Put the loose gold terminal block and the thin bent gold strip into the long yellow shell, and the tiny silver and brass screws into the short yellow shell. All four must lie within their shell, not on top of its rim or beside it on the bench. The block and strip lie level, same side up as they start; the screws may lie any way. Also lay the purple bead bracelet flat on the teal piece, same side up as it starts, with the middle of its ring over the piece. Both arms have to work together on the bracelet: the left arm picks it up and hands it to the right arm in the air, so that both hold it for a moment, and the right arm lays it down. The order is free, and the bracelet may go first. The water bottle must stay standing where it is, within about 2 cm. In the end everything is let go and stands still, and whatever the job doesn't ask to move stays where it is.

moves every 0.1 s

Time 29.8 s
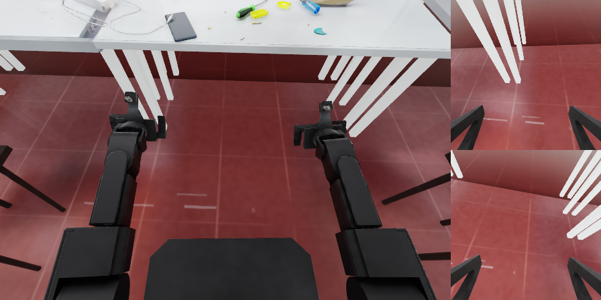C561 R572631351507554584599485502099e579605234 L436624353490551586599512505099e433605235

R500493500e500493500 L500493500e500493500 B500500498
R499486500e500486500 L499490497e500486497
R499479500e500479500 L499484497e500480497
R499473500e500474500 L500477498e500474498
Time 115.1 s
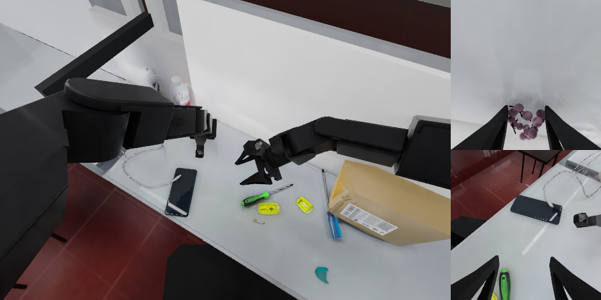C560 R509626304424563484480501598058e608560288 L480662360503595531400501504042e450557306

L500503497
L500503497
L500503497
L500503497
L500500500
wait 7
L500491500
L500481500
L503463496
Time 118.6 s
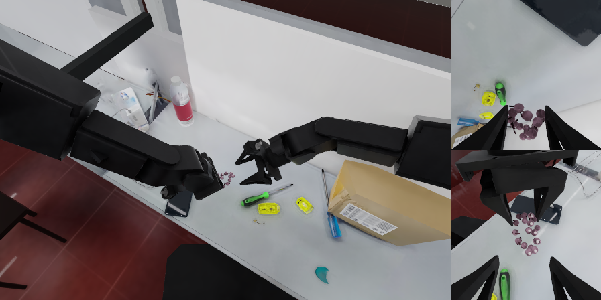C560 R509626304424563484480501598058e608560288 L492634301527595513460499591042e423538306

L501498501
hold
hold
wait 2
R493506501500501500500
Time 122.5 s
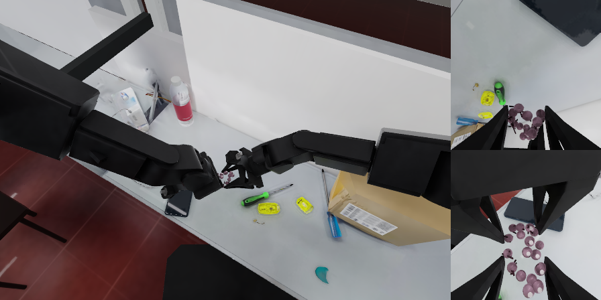C560 R499634303423563487483500599045e600567289 L492634301527595514459499591042e423538306

R500497501500500501460
R501498502
R501498502
R501498501
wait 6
L500500501500500500517
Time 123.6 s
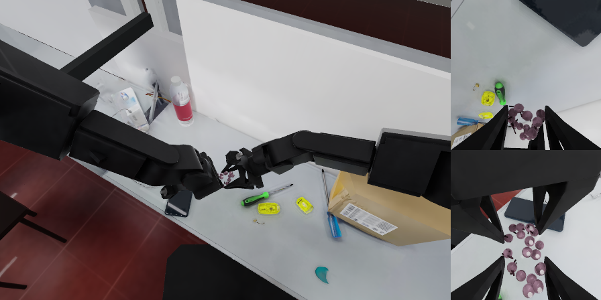C560 R499635303423563487483500599045e600567289 L492634301527595513459499591042e423538306

L500500501500500500517
L500500501500500500516
L499500501500500500505
L499500501
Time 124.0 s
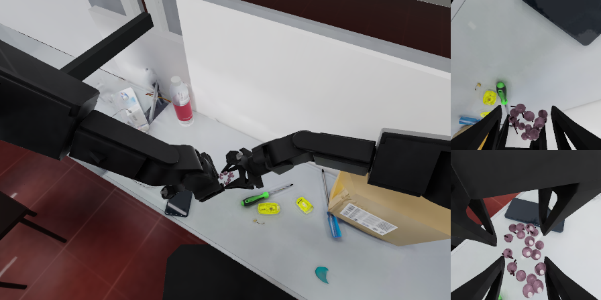C560 R499634303423562486483500599045e600567289 L493634300528595513460500592058e423538306

L498501502
L498501502
L498501501
hold
L496490499
L494481498
L480467494e463486486
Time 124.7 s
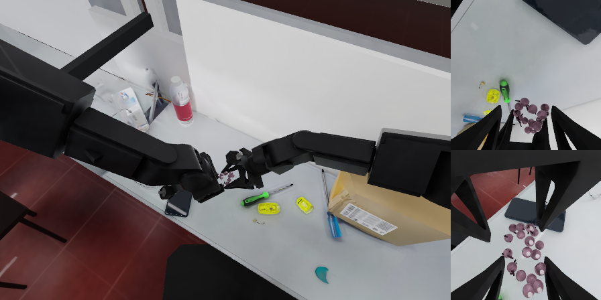C560 R499634303423562487483500599045e600567289 L491630299527595512461500592058e420536305

L468458494e446481477
R508501493500503500490 L457471491500497498500
R516502486500506500490 L457486490
R534506466499511500490 L464498491e460498471
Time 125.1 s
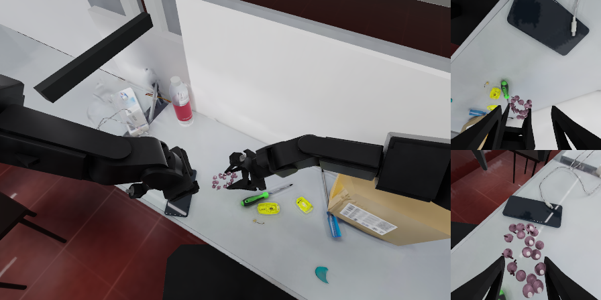C560 R503635302423563494490499600045e605567284 L477621297528595513461499592058e402530296

R545508455499514500490 L471500494e466504472
R550506446497515500490 L488499497
R548503448498516501490 L496501495
R546500449499516502490 L500500496
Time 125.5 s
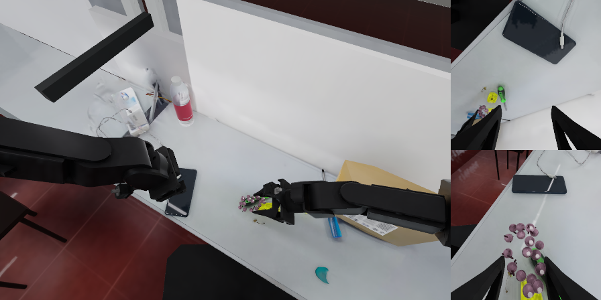C560 R523639285424564512515499599044e623567264 L472620297528595514459498591058e395531290

R548502447499516501490 L500500496e492510491
R549504449499516501490e532483444 L500500496e492511489
R548504449498516501490e527481448 L499501497
R549505451498517500490 L498500500
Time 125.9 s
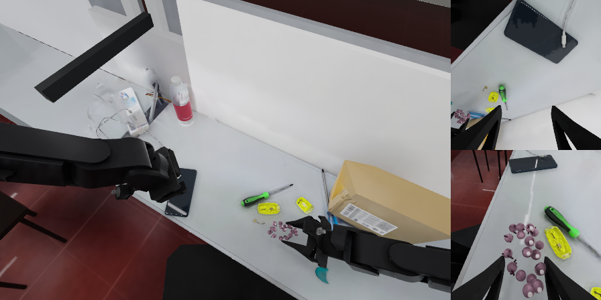C560 R543641267428562531539499592044e635561244 L472620296529595514459499591058e394533288

R550505452498516500490
R550507451498516499490
R551509451498517499490
R545517454497514499490
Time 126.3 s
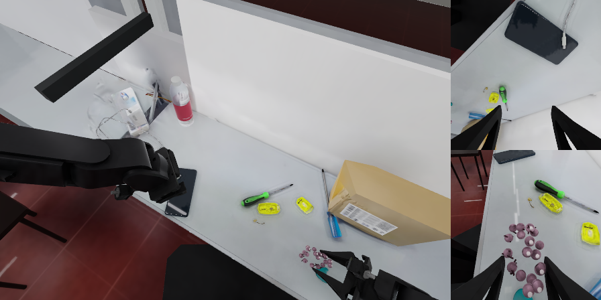C560 R560642251436560548560500580044e640555233 L472620296528595513460499591058e393533288

R543527460497511497490 Le496506495
R529531477498506496490 Le497506495
R514531487498501496490
R501521497
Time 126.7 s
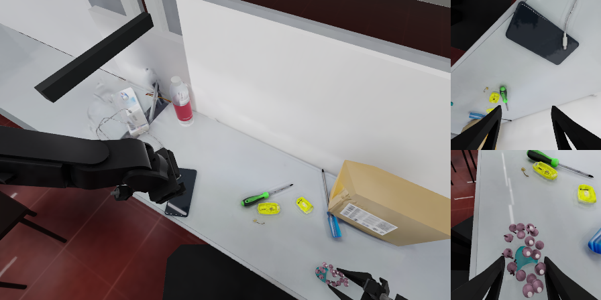C560 R570651243442563551565499576044e639557229 L472620296528595513459499591058e393534286

R499514499
R503509499
R502508499
R500505499
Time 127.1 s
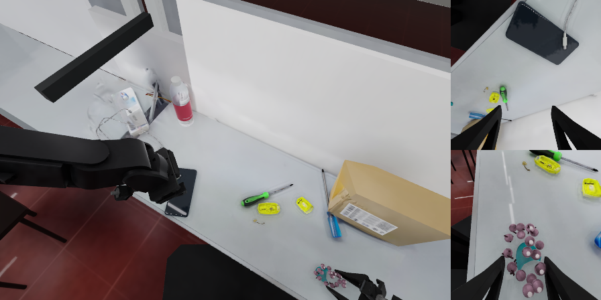C560 R570654243442563551565499576044e638559228 L472620296528595513459499591058e393534286

R499504500
R500503500
R500503500
R500503500
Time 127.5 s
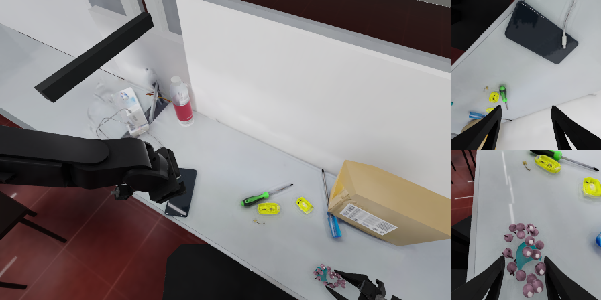C560 R570654243442564551565499576044e638559228 L472620296528595513460499591058e393534286

R500502500
R499501500
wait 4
R501503502
R502505503
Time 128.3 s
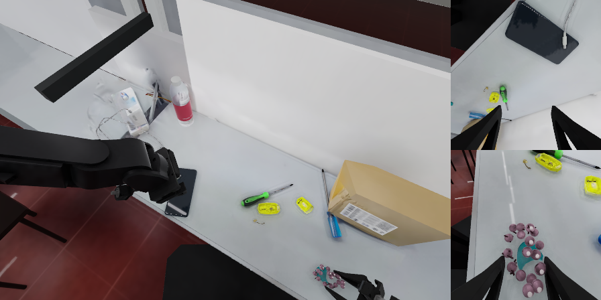C560 R570655242442564550565500576044e638560228 L472620296528595513460499591058e393534286

R503506505
R502506506
R502507505
R500507504
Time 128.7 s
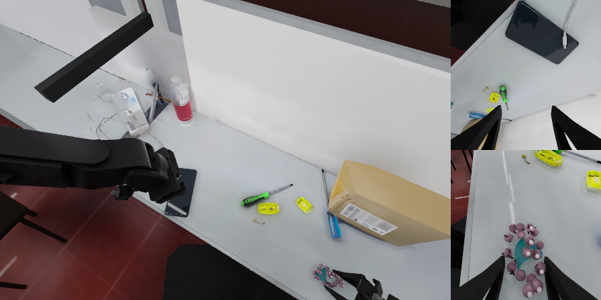C560 R571658243442564550565500576044e637561228 L472620296528595513460499591058e393534286

R500507504
R500507505
R501507504
R501504504
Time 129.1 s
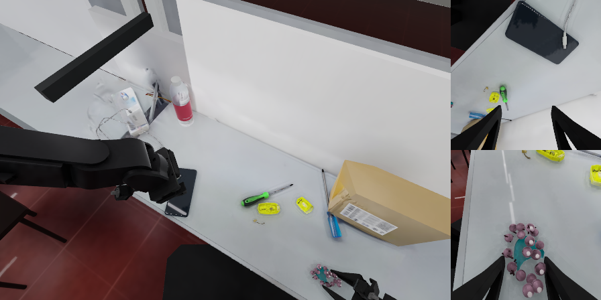C560 R571660243442564550565500576044e636563228 L472620296528595513460499591058e393534286

R501502504
R500500504
R500499504
R500499504
R500499504
R500499504
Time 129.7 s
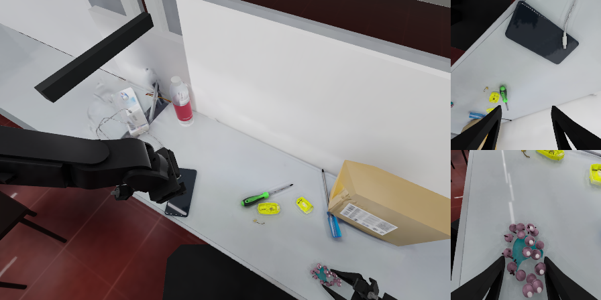C560 R571661243442564550565500576044e636564228 L472620296528595513460499591058e393534286

R500499503
R500499502
hold
hold
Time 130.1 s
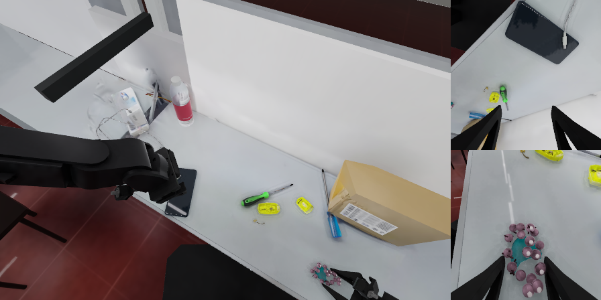C560 R571661243442564551565500576044e636564228 L472620296528595513460499591058e393534286

R500500500500500501515
R500500500500500501515
R501501501500500500514
hold
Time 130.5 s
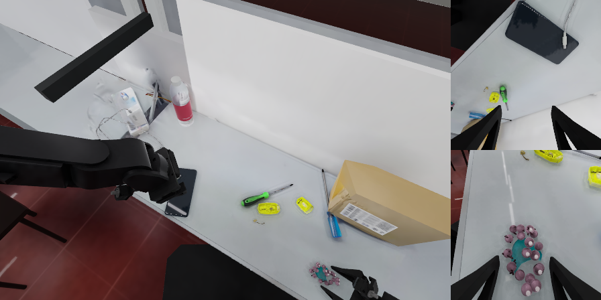C560 R570660244441563551566500576057e636563228 L472620296528595513460499591058e393534286

hold
hold
hold
R505490495
R509480491
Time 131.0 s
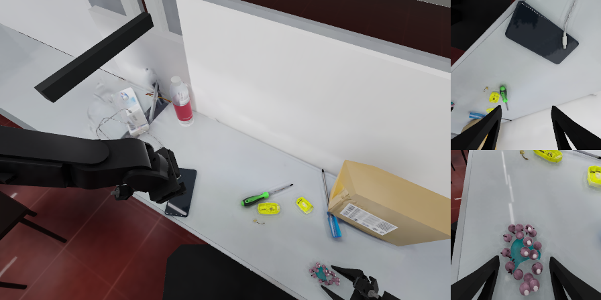C560 R571660244441563551566499576057e637562228 L472620296528595513460499591058e393534286

R514463485
R516451479
R509457479
R502468484498499502500
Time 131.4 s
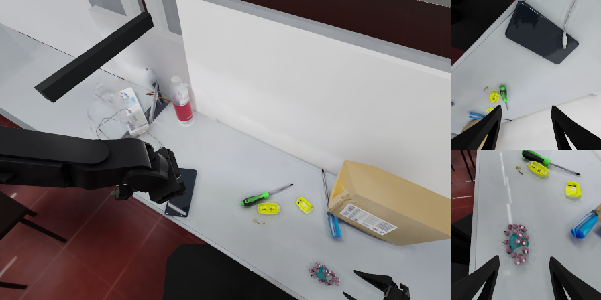C560 R578646241442563552566498575057e642550229 L472620296528595513460499591058e393534286

R498482488
R497490489
R499495491
R499496491
R499496492
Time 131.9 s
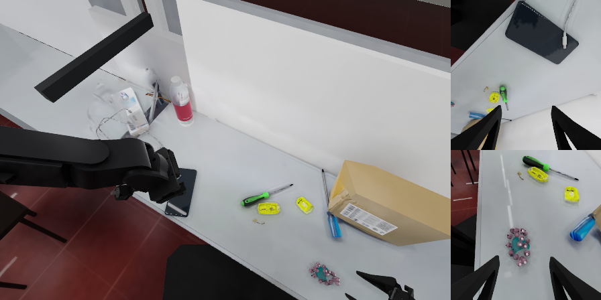C560 R577643241442562552566498575057e643548229 L472620296528595513460499591058e393534286

R499496492
R499496494
R500498496
R500499498
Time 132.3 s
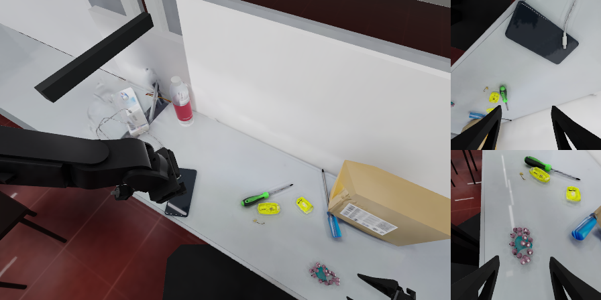C560 R577643240442562552566499575057e643548229 L472620296528595513460499591058e392534286

hold
hold
hold
hold
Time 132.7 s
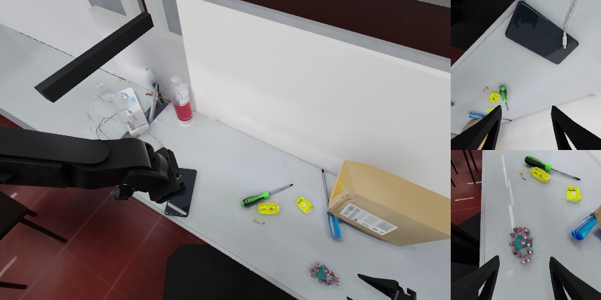C560 R577642240442563552566499575057e643548229 L472620296528595513460499591058e392534286

hold
hold
hold
hold
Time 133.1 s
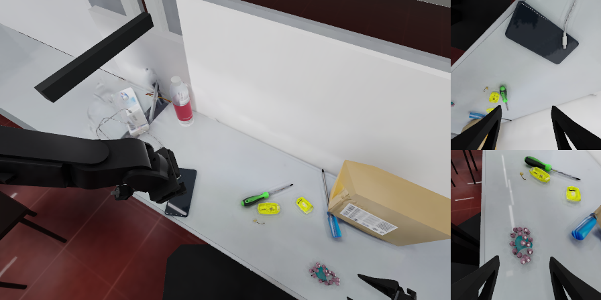C560 R577642240441563552566499575057e643547229 L472620296528595513460499591058e392534286

hold
hold
hold
hold
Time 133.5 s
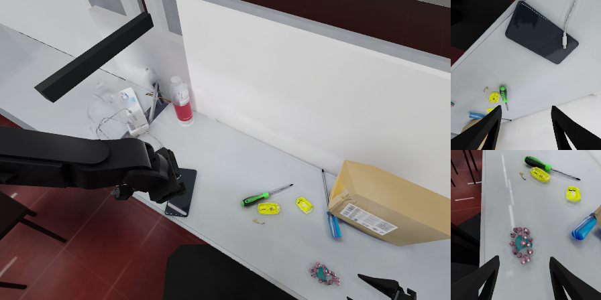C560 R577642240441563552566499575057e643547229 L472620296528595513460499591058e392534286

done
